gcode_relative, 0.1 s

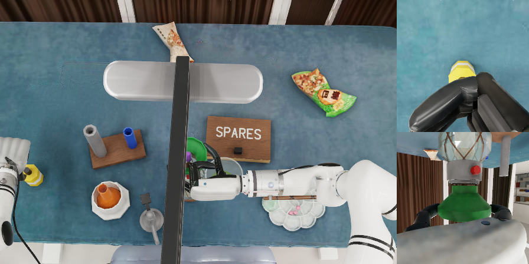R 387 3 246, 83 49 -25, -51 86 -1, 85, tips -2 81 136, -11 156 146, -18 70 92, -34 75 80, -51 77 69. L 416 434 90, 0 0 -100, 100 1 0, 37, tips -1 95 122, 17 128 147, 20 69 88, 37 74 78, 53 77 69. Camera 7 -18 1209, 42 0 -91, 0 -100 0

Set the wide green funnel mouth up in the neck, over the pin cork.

T1 G91 G1 X0.1 Y0.1 Z-2.7 A0.0 B0.0 C0.0 S69.2
T2 G91 G1 X0.0 Y0.0 Z0.0 A0.0 B0.0 C0.0 S35.2
